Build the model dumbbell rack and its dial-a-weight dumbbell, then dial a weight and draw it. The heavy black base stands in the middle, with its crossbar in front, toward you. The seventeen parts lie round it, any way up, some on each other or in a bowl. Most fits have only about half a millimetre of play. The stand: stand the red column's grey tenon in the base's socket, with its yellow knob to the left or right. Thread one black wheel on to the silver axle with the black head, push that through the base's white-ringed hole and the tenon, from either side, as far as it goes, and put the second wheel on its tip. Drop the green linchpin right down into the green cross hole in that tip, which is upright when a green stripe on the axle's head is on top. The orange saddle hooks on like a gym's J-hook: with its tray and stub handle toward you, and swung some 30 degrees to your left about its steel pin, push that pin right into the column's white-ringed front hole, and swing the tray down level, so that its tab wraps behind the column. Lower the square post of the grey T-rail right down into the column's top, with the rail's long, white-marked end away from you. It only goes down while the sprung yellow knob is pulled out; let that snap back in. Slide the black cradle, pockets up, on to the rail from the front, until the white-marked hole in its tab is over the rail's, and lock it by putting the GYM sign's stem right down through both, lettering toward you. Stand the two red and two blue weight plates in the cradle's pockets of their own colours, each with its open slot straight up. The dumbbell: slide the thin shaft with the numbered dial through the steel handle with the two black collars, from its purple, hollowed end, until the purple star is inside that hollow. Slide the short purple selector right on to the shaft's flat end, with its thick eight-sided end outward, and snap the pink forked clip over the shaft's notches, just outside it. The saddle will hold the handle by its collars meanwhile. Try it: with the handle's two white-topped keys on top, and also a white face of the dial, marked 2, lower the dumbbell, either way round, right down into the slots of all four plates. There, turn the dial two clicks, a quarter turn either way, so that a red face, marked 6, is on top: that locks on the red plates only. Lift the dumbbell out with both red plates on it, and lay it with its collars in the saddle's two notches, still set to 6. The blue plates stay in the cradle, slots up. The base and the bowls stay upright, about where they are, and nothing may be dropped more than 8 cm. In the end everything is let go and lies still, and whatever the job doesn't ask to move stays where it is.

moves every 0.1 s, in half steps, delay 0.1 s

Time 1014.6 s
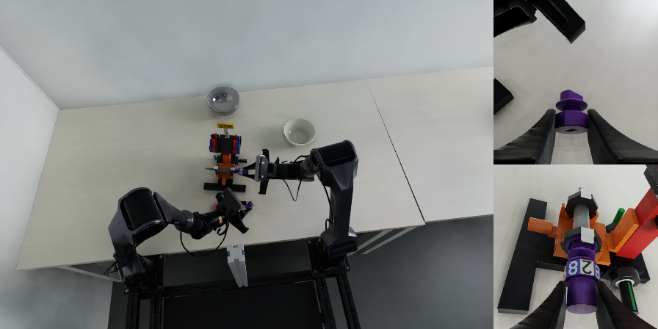C562 R493735369416549522508472596022 L495739336564562546559499419025

L411434504526512505490
L417450513532520509490
L447470513527518508490
L460472519530522509490
L460474525535524512490
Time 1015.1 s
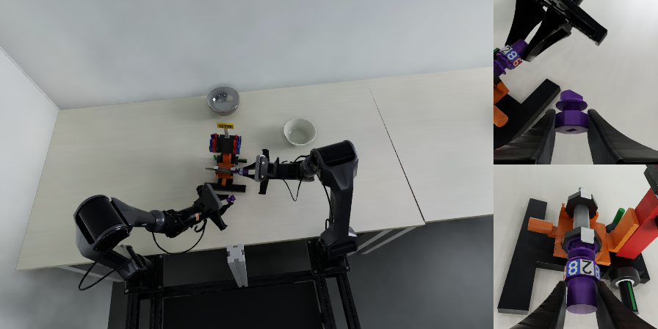C562 R493735369416549522508472596022 L480728338566557550553513416025

L456478529538530515490
L459482527539532516490
L461488527539536516490
L462492529537536517490
L458502530535538516490
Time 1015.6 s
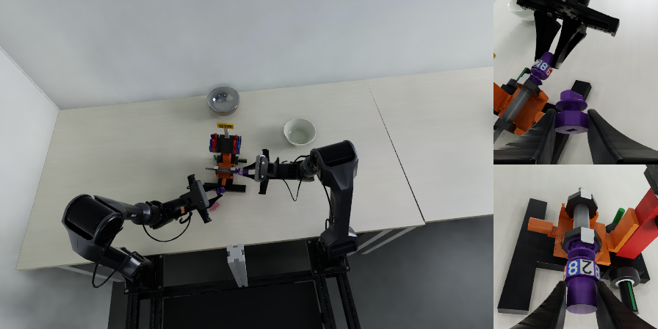C562 R493735369416549522508472596022 L470725344570550550534538414025

L457508537533538517490
L450512547532538515490
L445514551531538513490
L454514541523530510490
L457518543521524509490
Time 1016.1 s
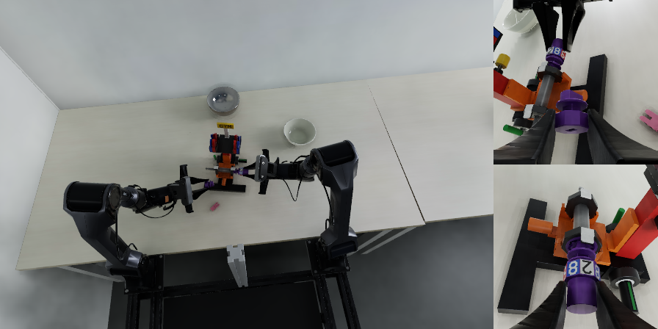C562 R493735369416549522508472596022 L459727353577548542509558419025

L457522552518520508490
L450524562520518507490
L463518546515512505490
L473516544512510504490
L481516544510506503490
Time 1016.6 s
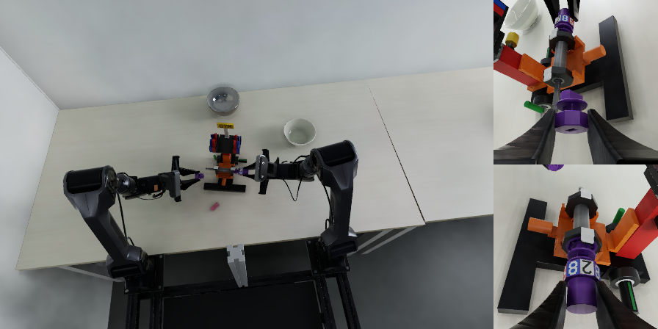C562 R493735369416549522508472596022 L450731363580546538497567426025

L483516548510504503490
L483514544508502503490
L485512538508502503490
L489510531505502502490
L491508525
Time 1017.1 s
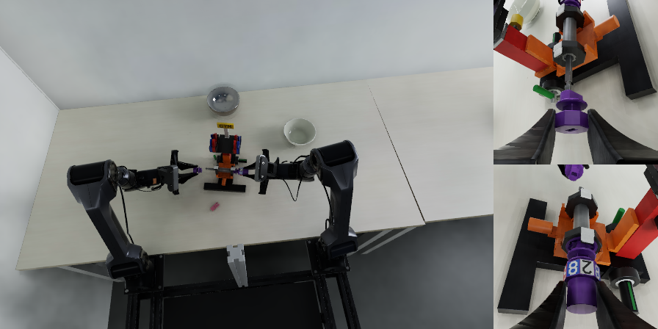C562 R493735369416549522508472596022 L447734370580546538494570429025

L492506518503502501490
L503504512
L509506507
L515506505
L515506505
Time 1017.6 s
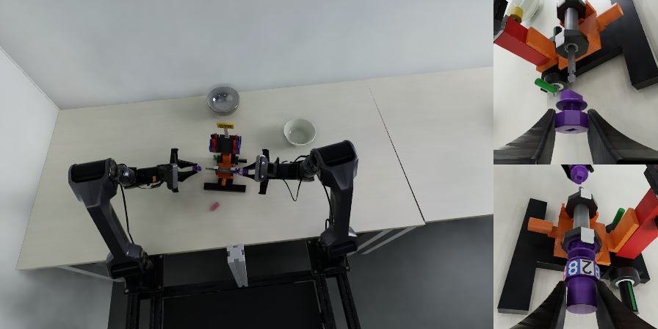C562 R493735369416549522508472596022 L447735372581546538492571430025

L511504506
L505504507
L502506506
L502506506
L502506506
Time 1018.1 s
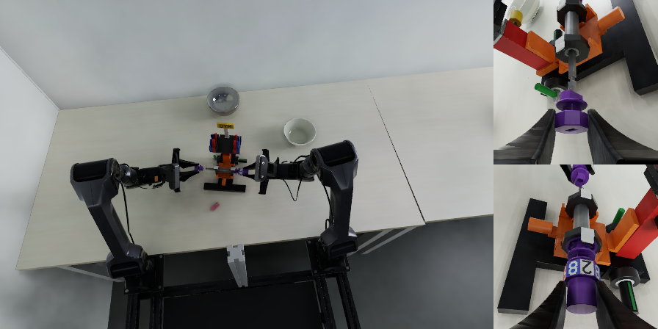C562 R493735369416549522508472596022 L448735373581545538492571430025

L502504504
L499504503
hold
hold
hold
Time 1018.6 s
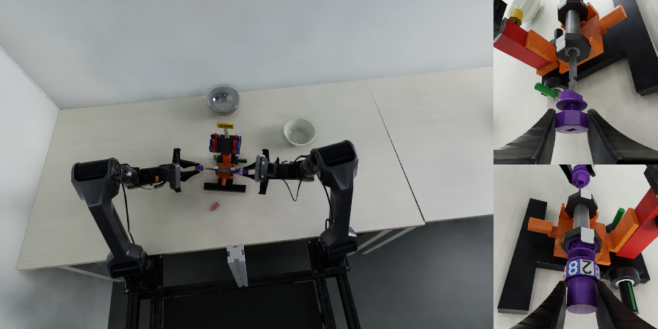C562 R493735369416549522508472596022 L448736373581545538493571430025

hold
hold
hold
L507500501504502498490
L512502502505504496490
L512500502505502496490
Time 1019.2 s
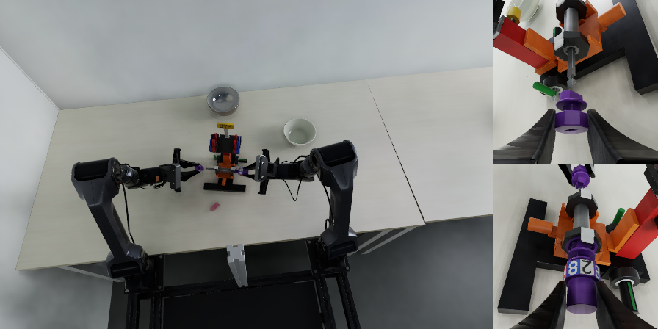C562 R493735369416549522508472596022 L449736373580546538492572431025

L512494502
L510490503
L511490500
L512490497
L512490497
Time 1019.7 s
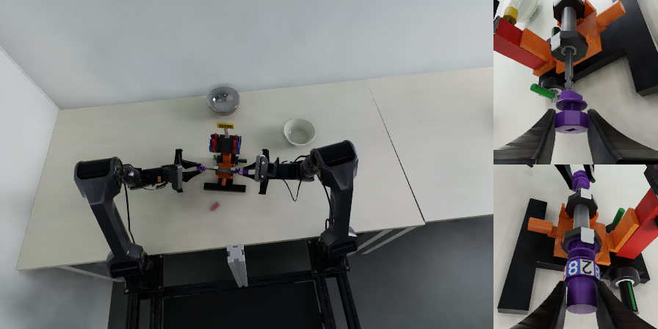C562 R493735369416549522508472596022 L450737373580545539492573432025

L512492497
L509492496
L508492494
L508494494
L508494494
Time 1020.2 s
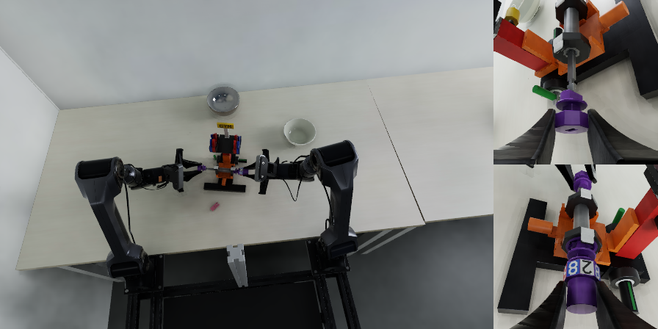C562 R493735369416549522508472596022 L450737374580545539493573432025

L508494494
L508494493
L508494494
L507494495
L507494495
L507494495
L507494495
L507494495
L505494496
L505496496
L506496498
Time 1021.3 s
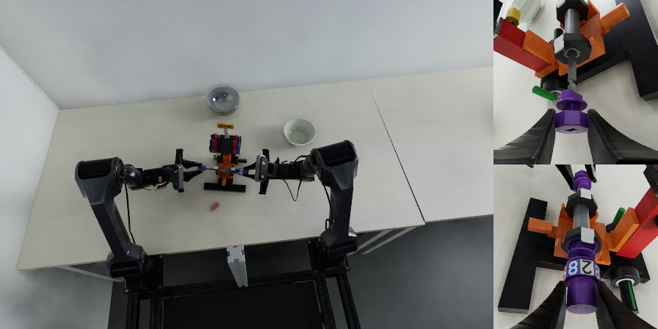C562 R494735369416549522508472596022 L451737374580544540494573432025

L504496498
L499496498
L496496500
L492498501
L489498500
L483502507
L484504509
L484504509
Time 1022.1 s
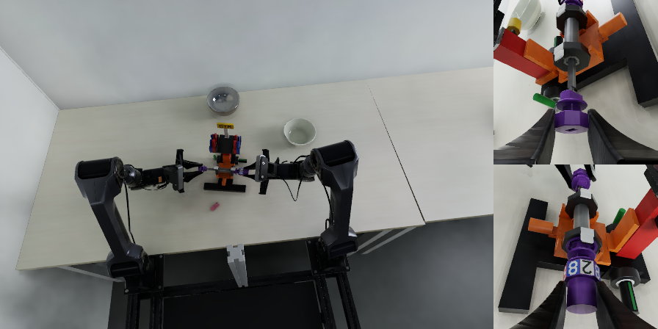C562 R493735369415549522508471596022 L451736372582543538493573432026

L484504509
L484504509
L484504509
L486504508
L489504509
L492504507
L494504507
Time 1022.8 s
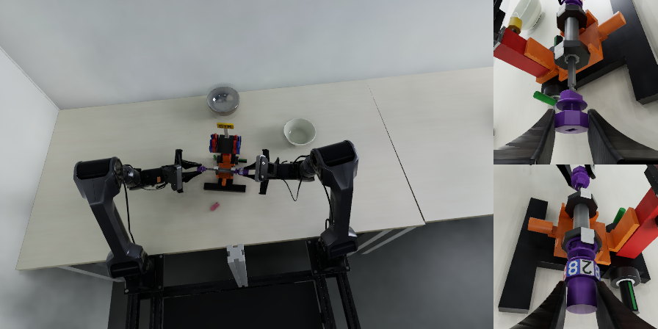C562 R493735369416549522508471596022 L451735373582542538493573432026

L496504506
L495504504
L495504504
L495506504
L497504503
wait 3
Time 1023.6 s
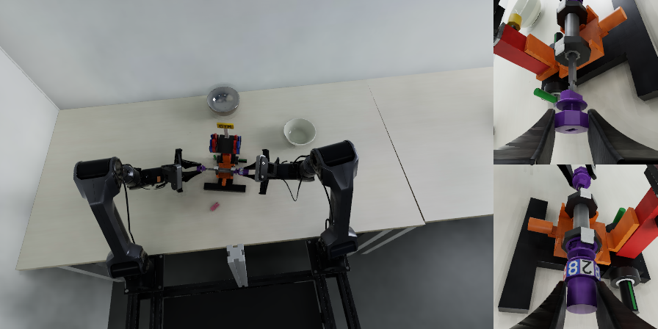C562 R493735369416549522508472596022 L450736373582543538493573432026

hold
L502500499
L506500498
L507500497
L507500497
L510500494
L512500493
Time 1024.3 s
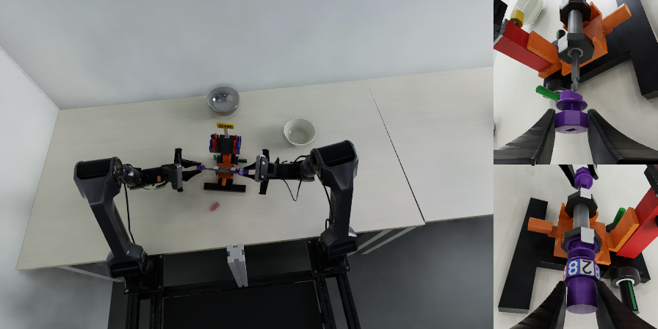C562 R493735369416549522508472596022 L450736374581543539494573432026

L514502492
L514502492
L516502491
L520502490
L525500488
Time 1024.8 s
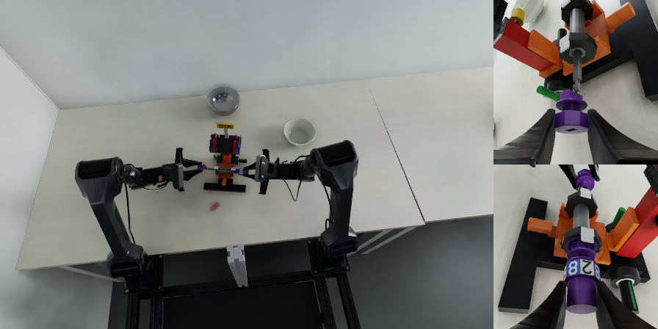C562 R494735369416549522508472596022 L451736375581544540495573432026

L528500484
L526500485
L525502483
L527500482
L500500500500500500490
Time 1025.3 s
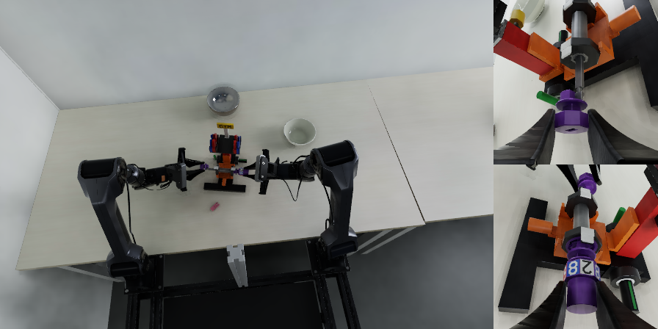C562 R494735369416549522508472596022 L453736375580544541495573432026

L500500500
hold
L503500497
L503500497
L505500496
L497500497
L486500497499506498490
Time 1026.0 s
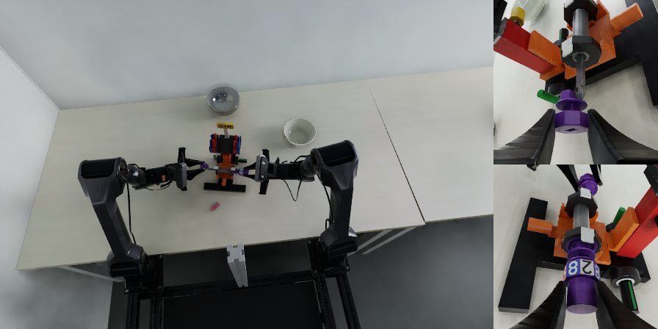C562 R494735369416549522508472596022 L453736375580544542495573432026

L482498499499508498490
L480498498499510498490
L485496491502508499490
L489496485
L494498485
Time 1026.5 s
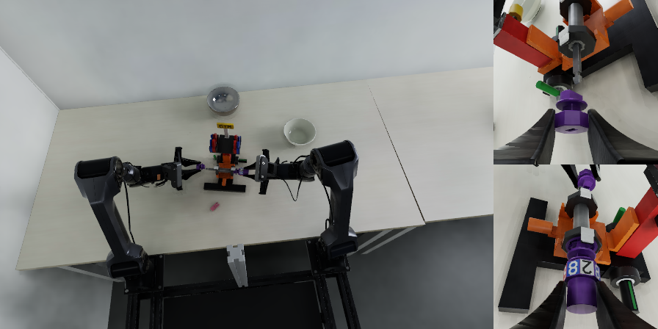C562 R494735369416549522508472596022 L449737375581544538492573432026

L501496482
L509496479
L512496482
L513494490
L511492495
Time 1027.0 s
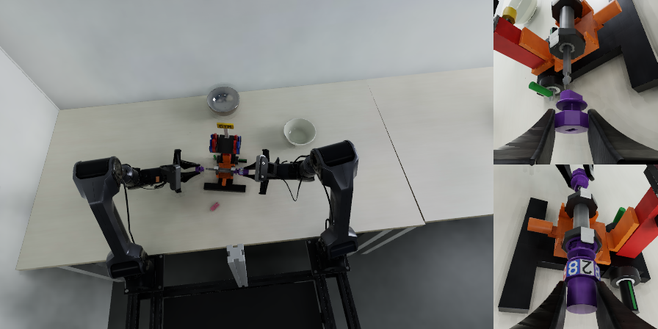C562 R494735369416549522508472596022 L449737373581545537492572431026

L509490496
L507492495
L507492495
L507492495
L507492495
L506492498
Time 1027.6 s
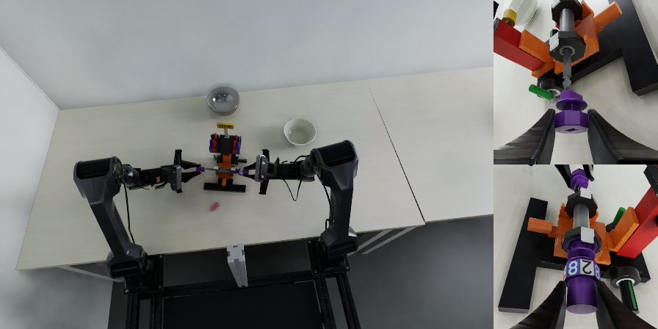C562 R494735369416549522508472596022 L449737373581544537492573432026

L504494498
hold
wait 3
L501500502497500499490
L500500504
L502500504
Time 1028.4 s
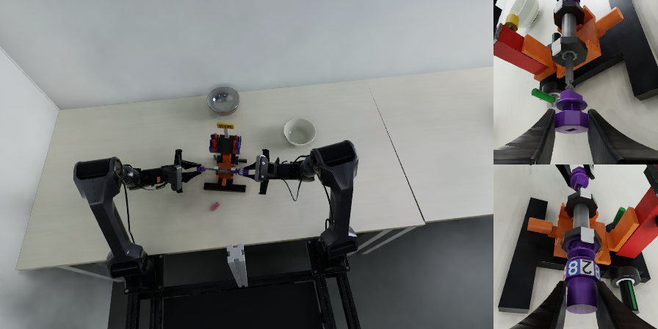C562 R494735369416549522508472596022 L450736372582544538493573432026

L504500505
L506498504
L506498504
L507500506
L508500503
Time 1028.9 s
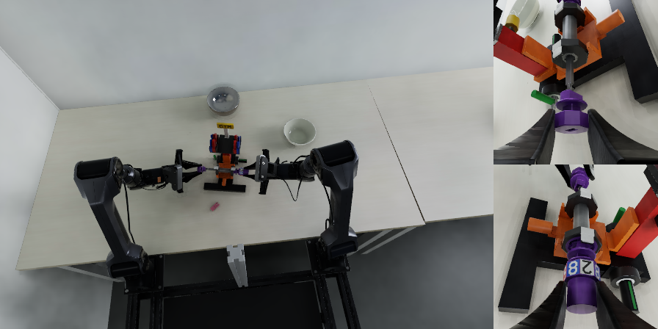C562 R494735369416549522508472596022 L451736372582543537493572431026

L512500502
L513500501
L518502501
L518502501
L515502500
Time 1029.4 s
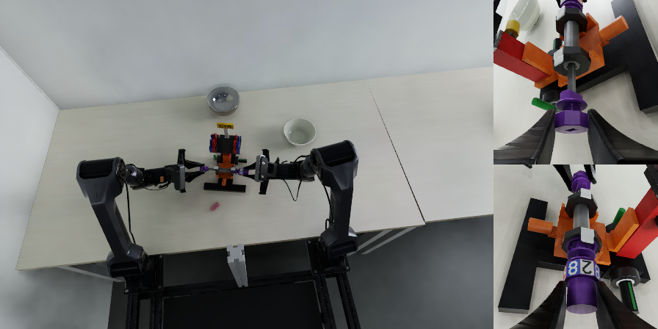C562 R493735369416549522508472596022 L454736373582543537493573432026

L515502500
L515502500
L515502500
L515502500
L517502499
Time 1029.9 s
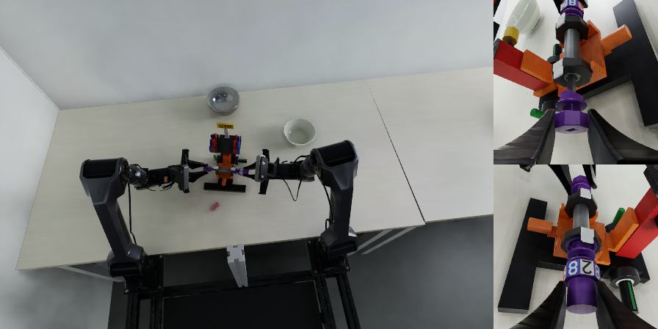C562 R493735369416549522508472596022 L457736372582543537493572431026

L519502499
L521502498
L500500500
L500500500
hold
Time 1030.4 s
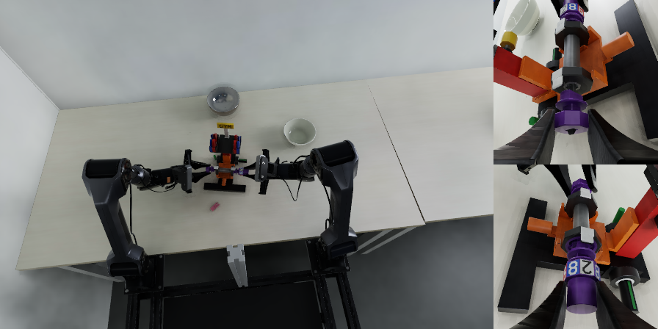C562 R494735369416549522508472596022 L459736372582543538493572431026

hold
L502500499
L504500500500500500490
L508500499
L511500500
L513502499
L513500499
L514500498
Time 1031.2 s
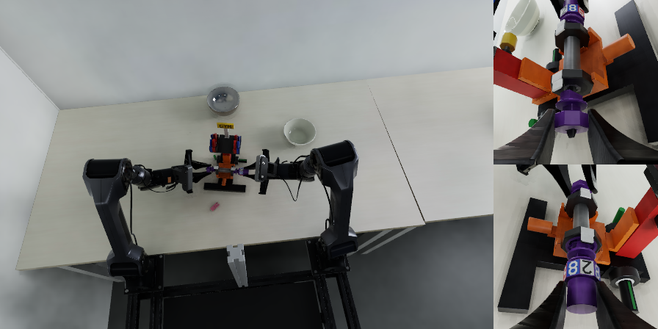C562 R494735369416549522508472596022 L460736372582543538493572431026

L514502498
L513502499
L508502499
L506502500
L506500500
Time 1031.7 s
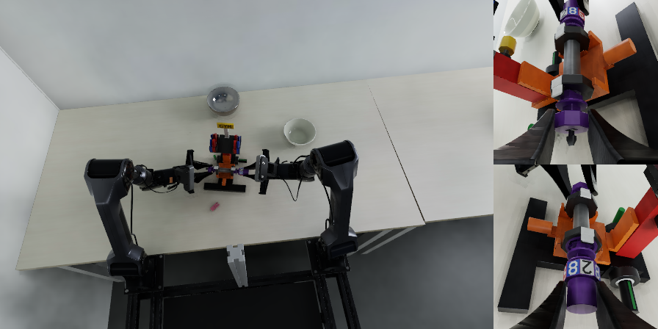C562 R494735369416549522508472596022 L461736372582543538494572431026

L506502500
L506502500
L500500500
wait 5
L500500500500500500514
L500500500500500500509
L500500500500500500507
L497500503
L495500504
L494500502
L496500502
L496500502
L483490490
L469478478
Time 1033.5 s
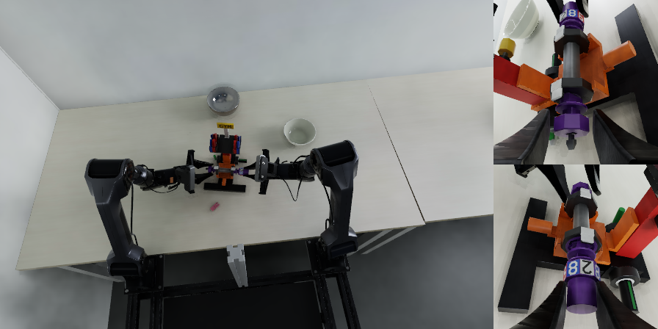C562 R494735369416549522508472596022 L461736372582543538493573432034

L461472468
L463470461
L478468457495488509500
L492466454490474517500
L493474456488462522500
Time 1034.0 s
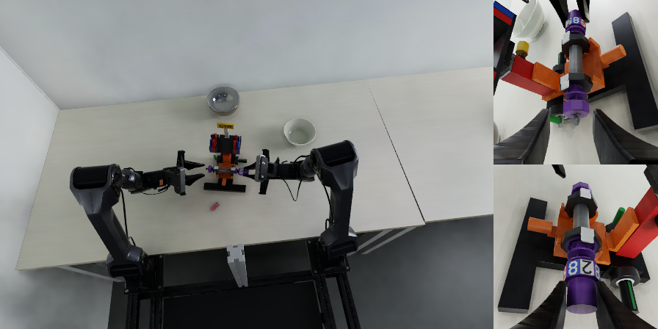C562 R494735369416549522508472596022 L455728366580545541494573432034

L485484463484456524500
L473494470482452520500
L465500473481450517500
L459506474479448513500
L457508474479448511500
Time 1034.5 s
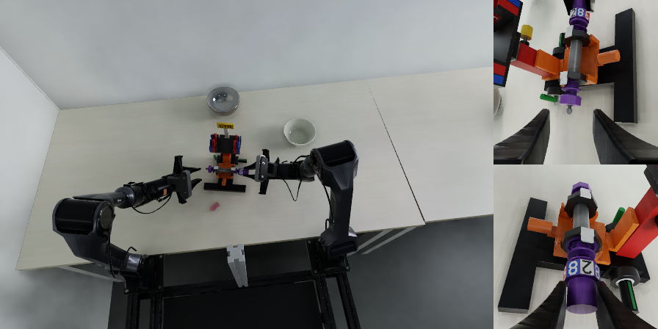C562 R494735369416549522508472596022 L452723360559559556504567426034

L458512476474450506500
L459516478472450505500
L465518478468452502500
L470520475468452500500
L479520476467454498500
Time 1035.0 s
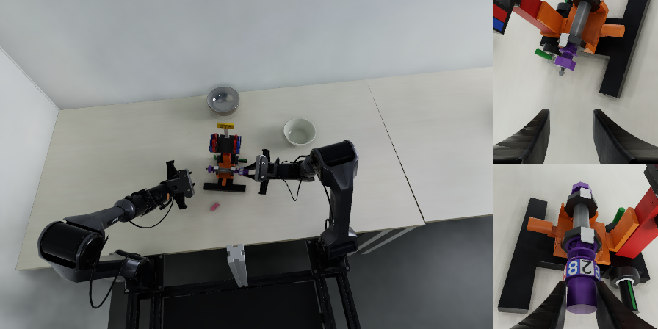C562 R494735369416549522508472596022 L446724355537570561526556421034

L486516477467456498500
L496518476464458497500
L504520472462460496500
L517524467458464498500
L526528463454466499500
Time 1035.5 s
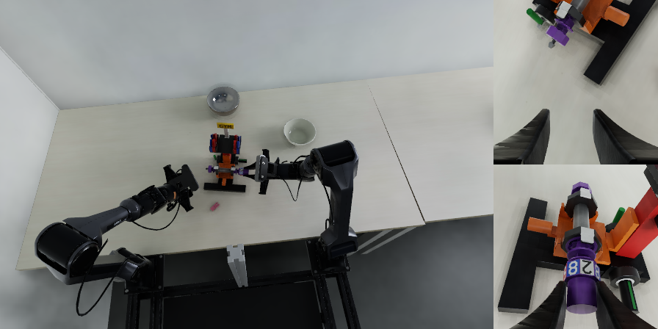C562 R494735369416549522508472596022 L445726351522582553549538422034

L535534458453470502500
L542536455451470503500
L547536452452474505500
L546534453455478506500
L539530458463482504500
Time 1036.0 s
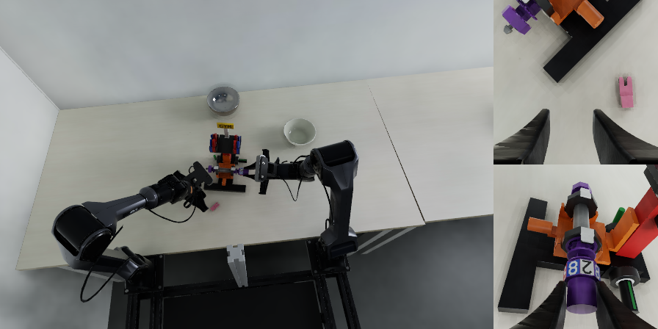C562 R494735369416549522508472596022 L454731345513594531565515425034

L532526461469488504500
L526522468474490506500
L521520472479494507500
L518518475481494506500
L514516477483496505500
